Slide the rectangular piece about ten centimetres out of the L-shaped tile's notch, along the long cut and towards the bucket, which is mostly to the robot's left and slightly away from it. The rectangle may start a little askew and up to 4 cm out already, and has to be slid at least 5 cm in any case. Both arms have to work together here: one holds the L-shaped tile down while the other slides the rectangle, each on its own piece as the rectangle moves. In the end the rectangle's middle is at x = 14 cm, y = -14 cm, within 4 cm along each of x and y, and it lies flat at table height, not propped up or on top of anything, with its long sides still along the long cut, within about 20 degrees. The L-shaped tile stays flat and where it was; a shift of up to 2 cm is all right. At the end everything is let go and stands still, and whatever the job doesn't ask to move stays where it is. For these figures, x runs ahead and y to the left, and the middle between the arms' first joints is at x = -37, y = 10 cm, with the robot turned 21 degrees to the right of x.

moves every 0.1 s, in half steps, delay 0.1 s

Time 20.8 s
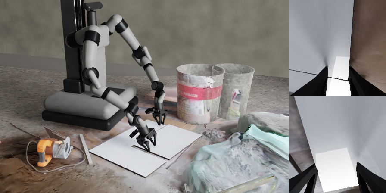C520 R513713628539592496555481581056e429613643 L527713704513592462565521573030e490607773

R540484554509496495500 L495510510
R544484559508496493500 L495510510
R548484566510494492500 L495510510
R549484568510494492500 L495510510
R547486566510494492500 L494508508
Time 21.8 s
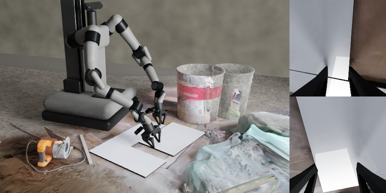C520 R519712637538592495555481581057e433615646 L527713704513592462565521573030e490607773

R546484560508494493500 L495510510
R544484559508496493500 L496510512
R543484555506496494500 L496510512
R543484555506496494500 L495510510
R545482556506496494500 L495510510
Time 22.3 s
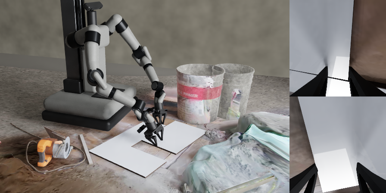C520 R523712643539592496555480581057e435616648 L527713704513592462565521573030e490607773

R543482555506494494500 L495510510
R539482552508494493500 L495510510
R525488529506494494500 L498506507
R511490507506496494500 L499502504
R499492492505496496500 L503498503
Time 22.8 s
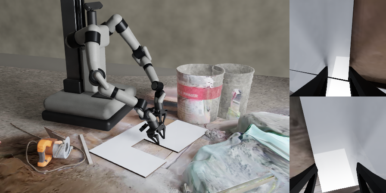C520 R526712647540592497554479581057e436616650 L527713704513592462565521573030e490607774

R493496479 L508492504
R489476481 L507474508
R489454487 L509454514
R484424497500498500534 L502426516501500497540
R475414509501498502534 L496410525503498497540
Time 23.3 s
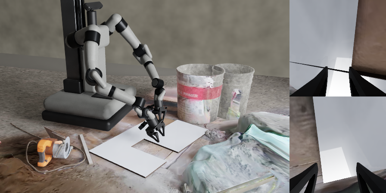C520 R525703645543590500553475581068e431614645 L526705704511592462565522573043e491603778

R479444501499498503523e460482470 L503444527505498496540
R484488491e482500491 L512482523505498496526
R486514496 L508506516504498499515
R493508505 L507506513504500499505
L506506511
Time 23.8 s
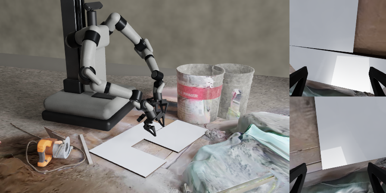C520 R523695646543590500553475581089e425611640 L525696705512592462565521573088e493597784

L506506511
L503502508
L502502506
L501502504
hold
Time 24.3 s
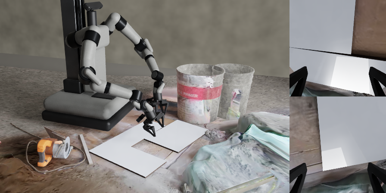C520 R522696646542591501552475582089e425611640 L525697706512592463565521573088e493597784

hold
hold
hold
hold
hold
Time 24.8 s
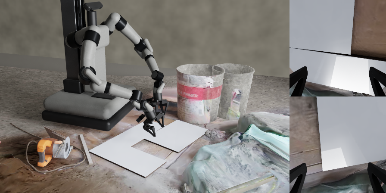C520 R522696646542591501552475582089e425611640 L525697706512592463565521573088e493597784

hold
hold
hold
hold
hold
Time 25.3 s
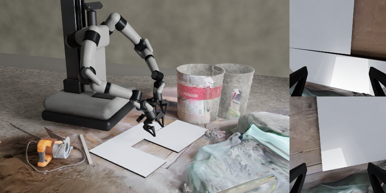C520 R522696646542591501552476582089e425611640 L525697706512592463565520573088e493597784

done
